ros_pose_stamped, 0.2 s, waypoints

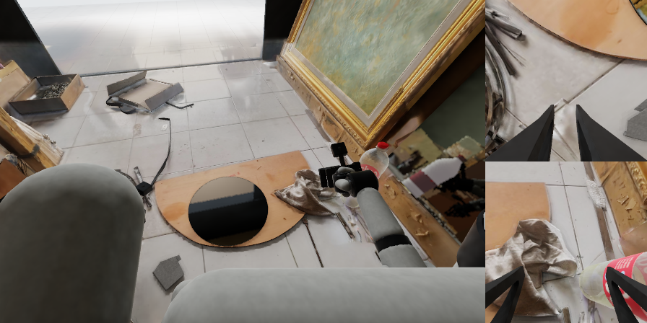R 588 -281 175, 73 -13 -67, 4 -97 23, 89. L 445 419 89, 19 -10 -98, -45 -89 0, 24. Base. Camera 64 61 780, 69 0 -72, 0 -100 0
right_pose: {position: {x: 0.5884, y: -0.2809, z: 0.1753}, orientation: {x: 0.912, y: 0.062, z: 0.393, w: 0.097}}
right_gripper: {position: 0.0894}
left_pose: {position: {x: 0.4452, y: 0.4193, z: 0.0887}, orientation: {x: 0.967, y: -0.231, z: 0.102, w: 0.025}}
left_gripper: {position: 0.0238}
base: {forward: 0.0000, left: 0.0000, turn_left: 0.000}

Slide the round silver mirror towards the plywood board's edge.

right_pose: {position: {x: 0.5893, y: -0.2801, z: 0.1752}, orientation: {x: 0.912, y: 0.062, z: 0.392, w: 0.099}}
left_pose: {position: {x: 0.4955, y: 0.3815, z: 0.0969}, orientation: {x: 0.970, y: -0.122, z: 0.190, w: 0.091}}
left_gripper: {position: 0.0256}
base: {forward: -0.0004, left: -0.0002, turn_left: 0.000}
